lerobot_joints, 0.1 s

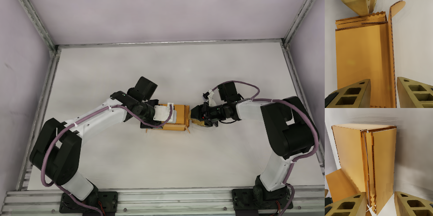R joints 17 104 48 -5 -49 34, 303 -81 42, 7 81 -58, -5 -57 -82, 28. L joints -35 93 63 -33 18 59, 277 41 98, 15 -49 -86, -97 9 -22, 26. Camera -141 21 943, 49 2 -87, -1 -100 -3
{"right_j1.pos": 16.9, "right_j2.pos": 104.3, "right_j3.pos": 47.6, "right_j4.pos": -5.2, "right_j5.pos": -49.3, "right_j6.pos": 34.2, "right_grip.pos": 30, "left_j1.pos": -35.5, "left_j2.pos": 93.4, "left_j3.pos": 62.9, "left_j4.pos": -33.5, "left_j5.pos": 17.7, "left_j6.pos": 58.8, "left_grip.pos": 28}

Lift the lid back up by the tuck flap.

{"right_j1.pos": 16.9, "right_j2.pos": 104.3, "right_j3.pos": 47.6, "right_j4.pos": -5.2, "right_j5.pos": -49.3, "right_j6.pos": 34.2, "right_grip.pos": 29, "left_j1.pos": -35.2, "left_j2.pos": 95.5, "left_j3.pos": 61.0, "left_j4.pos": -32.3, "left_j5.pos": 18.4, "left_j6.pos": 58.2, "left_grip.pos": 27}
